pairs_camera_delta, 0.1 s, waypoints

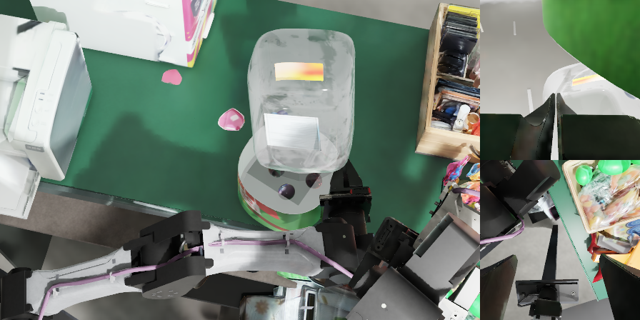R 215 171 1023, 29 -5 96, 84 50 -22, 87. L 163 -9 1266, -5 -87 49, -100 5 0, 1. Camera 1336, 0 -40 -92

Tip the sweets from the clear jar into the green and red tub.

R: position x=+0 y=+0 z=+0 | L: position x=-2 y=+2 z=-1 rotation rx=+3.0 ry=+0.5 rz=-2.0 grip=-1
